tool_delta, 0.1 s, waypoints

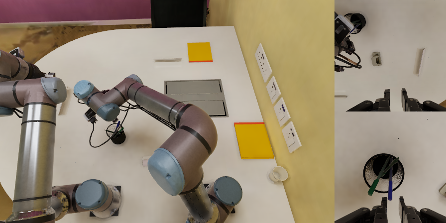R -297 910 526, 14 98 13, -67 0 74, 21. L -498 627 542, -1 88 48, -100 0 -1, 21. Camera 1080, -2 85 53, 100 2 0

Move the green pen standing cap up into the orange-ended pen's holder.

R499483511502508521501 L500501500500500500501
